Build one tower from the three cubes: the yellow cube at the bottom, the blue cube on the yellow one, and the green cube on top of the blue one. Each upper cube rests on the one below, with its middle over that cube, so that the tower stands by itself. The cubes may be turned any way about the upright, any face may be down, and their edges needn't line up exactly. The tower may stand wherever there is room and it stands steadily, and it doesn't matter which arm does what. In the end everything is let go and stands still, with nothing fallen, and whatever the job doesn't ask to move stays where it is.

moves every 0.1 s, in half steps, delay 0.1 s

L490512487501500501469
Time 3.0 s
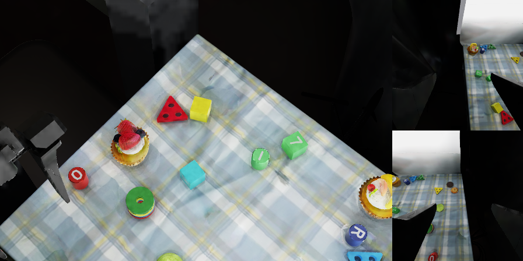C564 R454667299554566447430500429087 L538666391554566447431499428087

L480524474503502503470
L461546449507504507485
L450564432513504510506
L437574419517504514500
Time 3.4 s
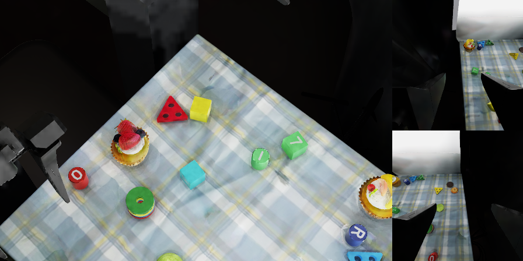C564 R454667299554566447430500429087 L533672384551569449429500429056

L436574415518506516500
L434574413521508519500
L433574412522508520500
L434574413522506520500
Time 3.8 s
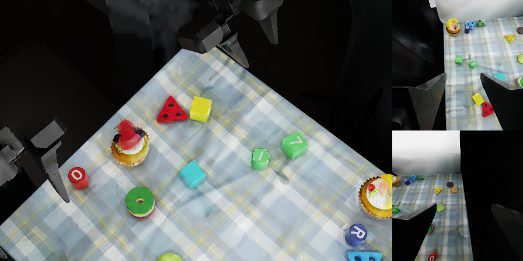C564 R454667299554566447430500429087 L519687368541581458426502433054

L433578415522506520500
L434580416521508519500
L434584416521508519500
L441582423515506516500
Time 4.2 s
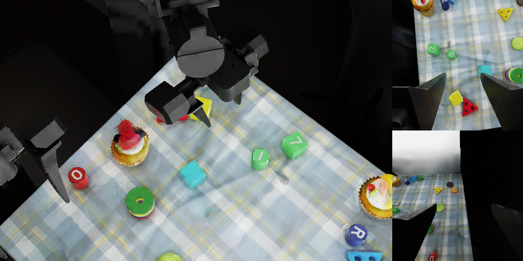C564 R454667299554566447430500429087 L506703352529591470423504436054

L447582429514506514500
L462564450510504510500
L475544466504502504500
L489522486
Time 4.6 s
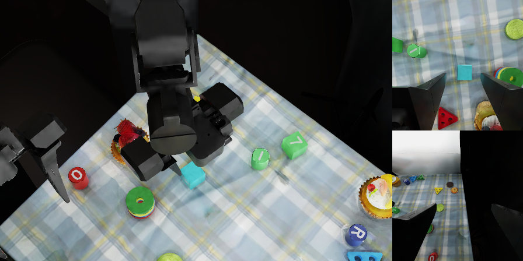C564 R454667299554566447430500429087 L497718340520595478421503439054

L496506493
hold
hold
L499502504
L499506510
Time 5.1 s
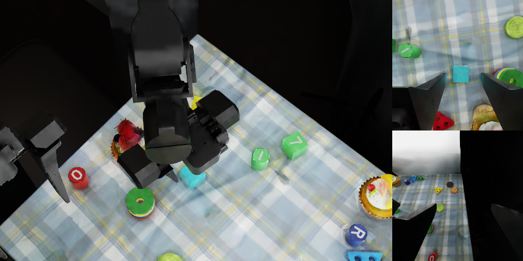C564 R454667299554566447430500429087 L496720339520596479421503439054

L501524504
L507544496
L507542493
L506532494
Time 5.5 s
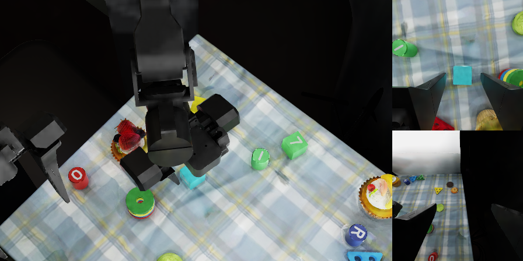C564 R454667299554566447430500429087 L497725340520595478421503439054

L503520494501502501495
L503518494501502501495
L500508497500502500467
L500502500500500500475
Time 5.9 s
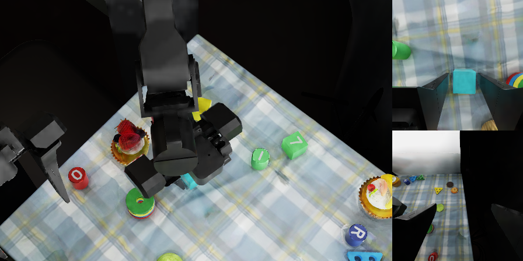C564 R454667299554566447430500429087 L497730339520596479421503439041

L500498500500500500483
L499498499500500500495
L499500499500500500494
L500500500500500500494
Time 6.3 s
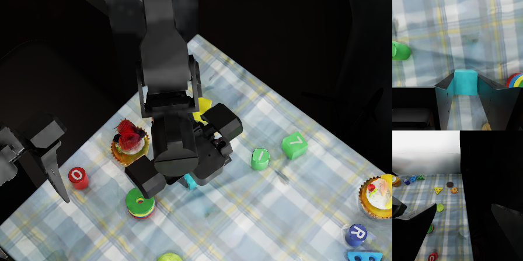C564 R454667299554566447430500429087 L497729339520596479420503439026

L500500500500500500504
L499484501
L499468504
L498448530500482500500
L500436554500466500500
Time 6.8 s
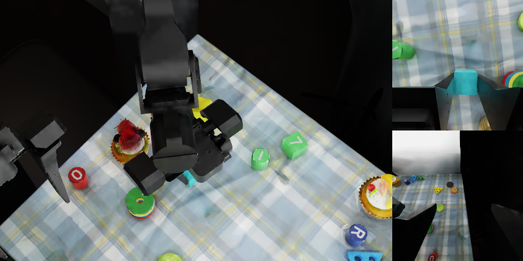C564 R454667299554566447430500429087 L497726340520596479421503439026

L498450583500446500500
L496468602500434500500
L495486609500434500500
L496496607499438499500
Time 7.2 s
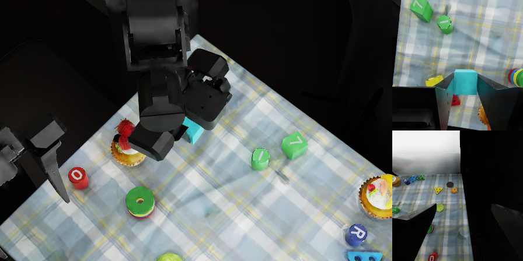C564 R454667299554566447430501429087 L497716356528595489450505414026

L499502579499460499500
L498506552500476500500
L498504524500492500500
L499500507
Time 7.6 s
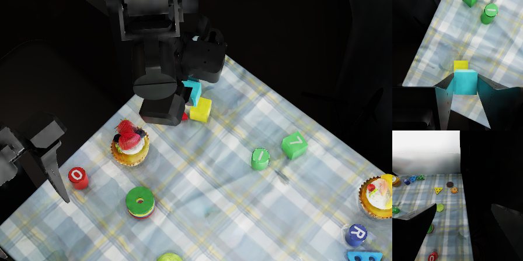C564 R454667299554566447430501429087 L497715371532595496473505404026

hold
hold
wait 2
L516506496
L530514490
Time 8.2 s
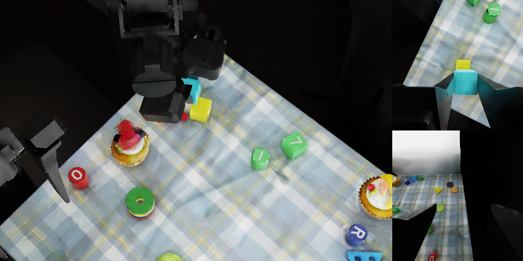C564 R454667299554566447430501429087 L497715371532595496474505404026

L526526492
L514534494
L504530499
L501522499
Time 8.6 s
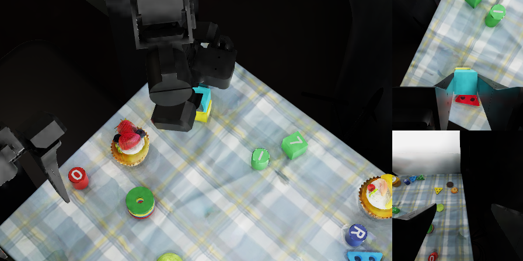C564 R454667299554566447430501429087 L501720370532594496474505404026

L500512500
L500506500
hold
L499504501
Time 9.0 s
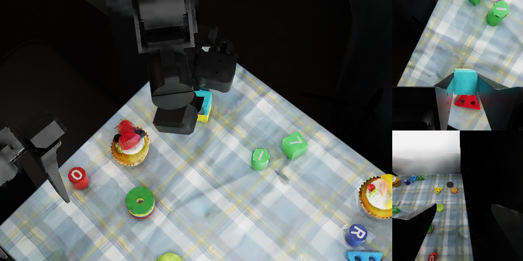C564 R454667299554566447430501429087 L501722370532594495474504404026

L499502501501502501520
L500500500501502501520
L504480499500500500513
L509460497
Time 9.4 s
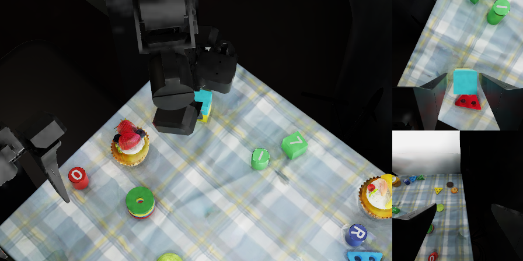C564 R454667299554566447430501429087 L501722370532595496473505404047

L543448483500516500500
L578448471500530500500
L601468463500556500500
L604488460500572500500
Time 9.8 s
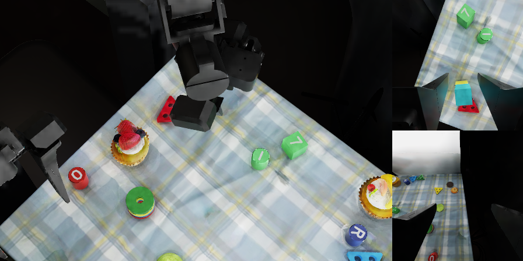C564 R454667299554566447430501429087 L512713365530595491460504408045

L605504458500580500500
L606506457500578500500
L582508467500556500500
L558508476499534501500
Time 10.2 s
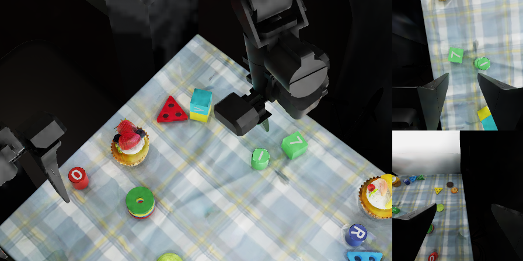C564 R454667299554566447430501429087 L532715357518596478420501440045

L524506487499514501500
L509502497
hold
hold
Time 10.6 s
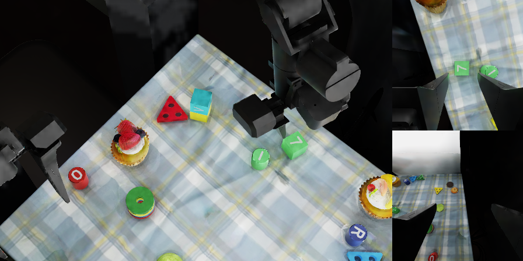C564 R454667299554566447430501429087 L537716355514596476414500449045

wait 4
L501512496
L507526493
L509542489
L510552487
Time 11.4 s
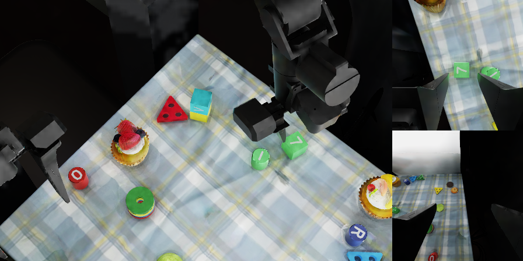C564 R454667299554566447430501429087 L538719354514596476414500449045

L509546489
L504534490
L503524494
L503518494
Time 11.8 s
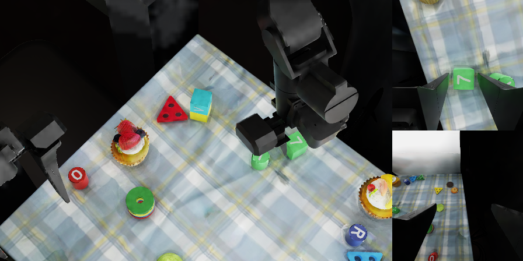C564 R454667299554566447430501429087 L539727353514596476414500449045

L503508497500502500475
L501502499500502500475
L500498497500502500487
L500498500500500500494
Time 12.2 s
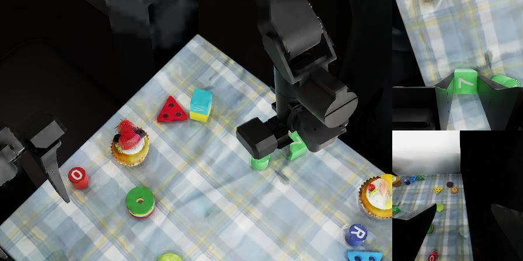C564 R454667299554566447430501429087 L539729352514596476414500449026

L500498500500500500494
L500500500500500500494
L500500500500500500504
L497476500
L496452501
L467422518499522499500
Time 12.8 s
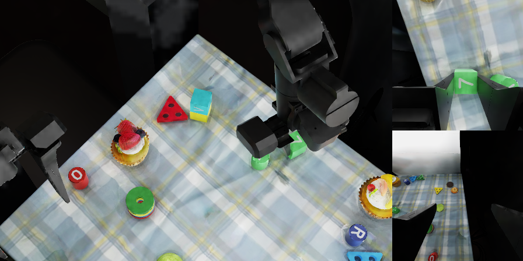C564 R454667299554566447430501429087 L539727352514596476414500449026

L438406534499546499500
L402424552501568499500
L382448563500580500500
L372480570501578501500
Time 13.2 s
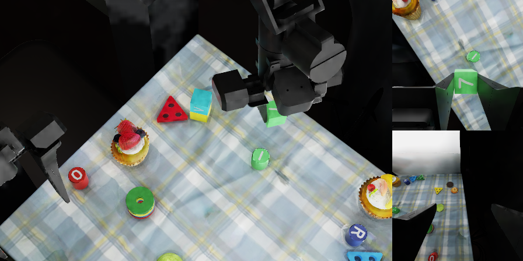C564 R454667299554566447430501429087 L526710359504596472402499481026

L375494570500574500500
L405508552500550500500
L435516536500528500500
L470512518500510500500
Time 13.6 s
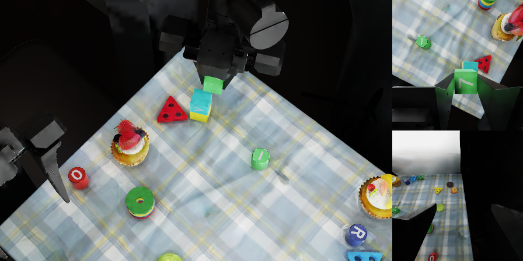C564 R454667299554566447430501429087 L504709371490596472403497525026

L489504506
hold
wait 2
L496504487
L492508474
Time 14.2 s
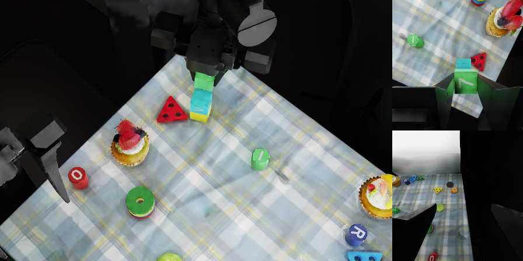C564 R454667299554566447430501429087 L502709373489595472404497527026

L492518474
L493524482
L497524491
L500520497
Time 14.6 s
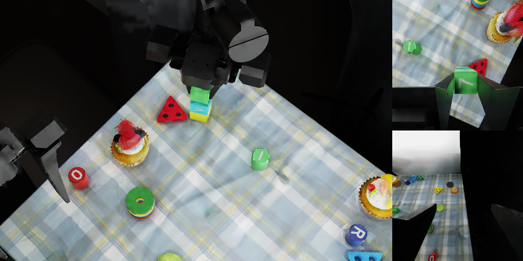C564 R454667299554566447430501429087 L500712369489595472404497527026

L500510500
hold
L499504501
L500504503
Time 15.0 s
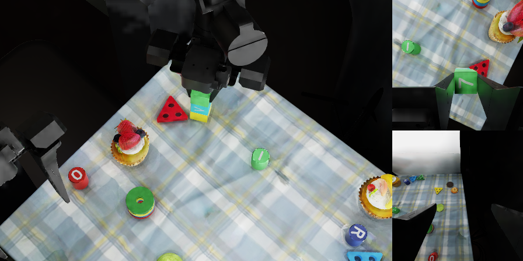C564 R454667299554566447430501429087 L500714368490595472404498527026

L500504503
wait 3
L499502501501500501520
L499500501501500501520
L503484509500500500524
L506464517500500500507
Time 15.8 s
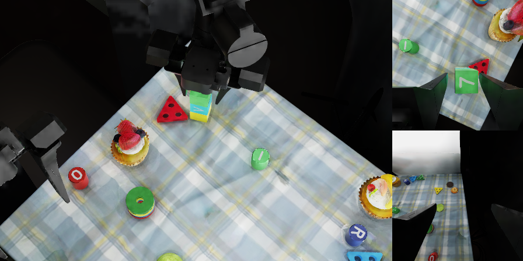C564 R454667299554566447430501429087 L500715369489596473404497527050

L512436544500500500506
L517418568
L517434565
L512458550
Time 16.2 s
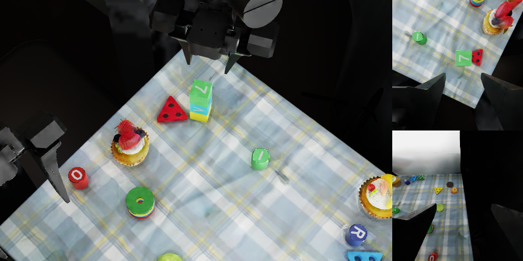C564 R454667299554566447430501429087 L503702378489596473404496526056

L507482524
L501492507
hold
hold
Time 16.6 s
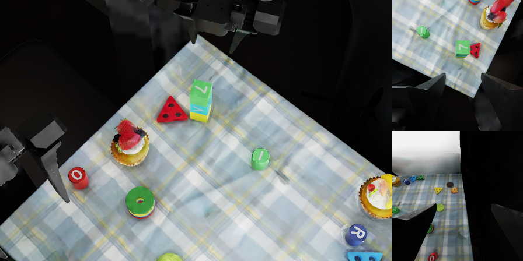C564 R454667299554566447430501429087 L504699383489596473404496526056

hold
hold
hold
hold
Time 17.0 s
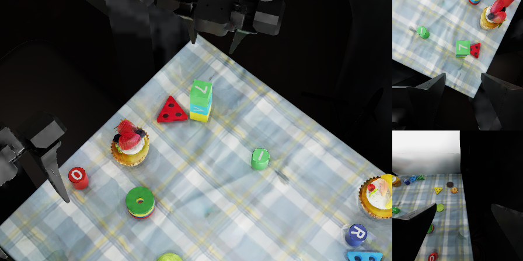C564 R454667299554566447430501429087 L504699383489595472404496526056

hold
hold
hold
hold
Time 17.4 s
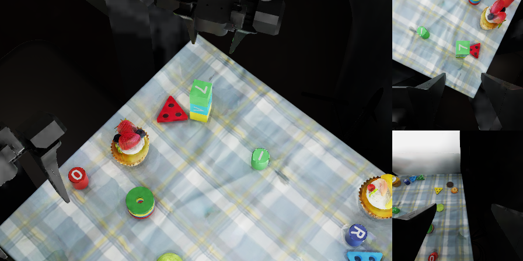C564 R454667299554566447430501429087 L504698382489595472404496526056

hold
hold
hold
hold
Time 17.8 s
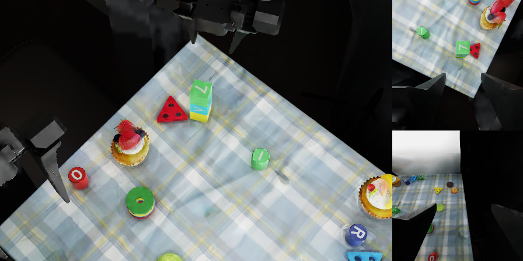C564 R454667299554566447430501429087 L504698382489595472404496526056

done
